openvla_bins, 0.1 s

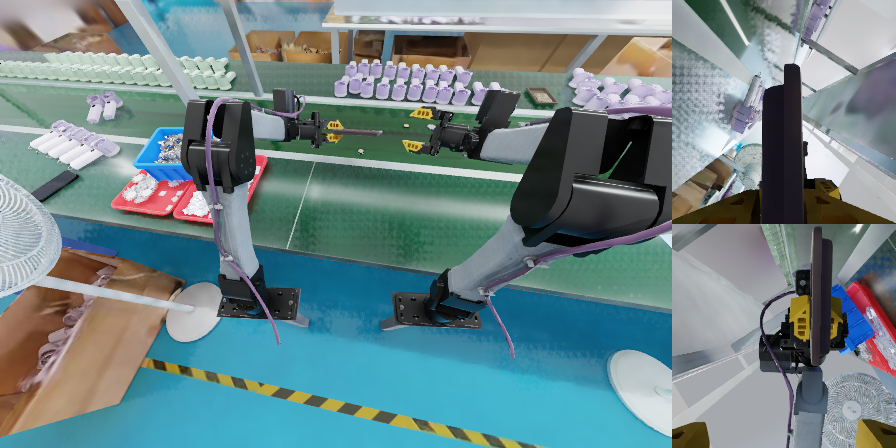R 205 -259 539, -82 -37 42, -14 86 49, 56. L 10 -300 642, 96 -9 27, 5 -89 -46, 13. Camera 573, -3 -50 -86

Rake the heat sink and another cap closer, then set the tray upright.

128 128 128 128 128 128 153 128 128 129 129 128 128 0
